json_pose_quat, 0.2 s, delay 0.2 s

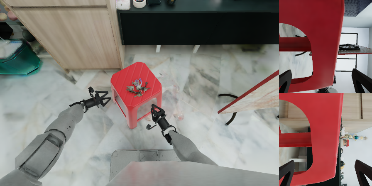R 427 -27 -28, 86 51 -1, 1 0 100, 89. L 513 268 -32, 42 -91 -1, 1 -1 100, 88. Base. Camera 159 62 817, 40 0 -91, 0 -100 0
{"right": {"position": [0.427, -0.027, -0.028], "rotation": [0.347, 0.350, 0.617, 0.614], "gripper": 0.089}, "left": {"position": [0.513, 0.268, -0.032], "rotation": [0.688, 0.694, 0.154, 0.146], "gripper": 0.088}, "base": [0.000, 0.000, 0.000]}

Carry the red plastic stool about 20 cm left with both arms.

{"right": {"position": [0.426, -0.028, -0.028], "rotation": [0.347, 0.350, 0.617, 0.613], "gripper": 0.090}, "left": {"position": [0.513, 0.271, -0.032], "gripper": 0.090}}
